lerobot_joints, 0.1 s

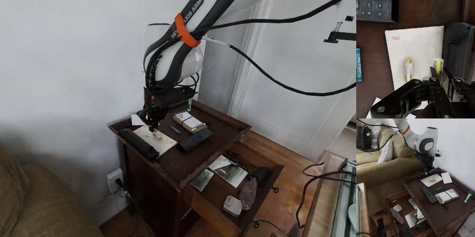R joints 5 39 6 -106 -4 147 13, 632 130 351, 2 4 -100, 1 100 4, 14. Camera 217 459 732, 57 -63 -53, -71 -70 8
{"j1.pos": 5.3, "j2.pos": 39.3, "j3.pos": 6.0, "j4.pos": -105.8, "j5.pos": -3.5, "j6.pos": 147.2, "j7.pos": 13.3, "grip.pos": 15}

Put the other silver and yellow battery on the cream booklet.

{"j1.pos": 6.8, "j2.pos": 49.8, "j3.pos": 3.9, "j4.pos": -92.6, "j5.pos": -5.1, "j6.pos": 143.0, "j7.pos": 13.5, "grip.pos": 0}
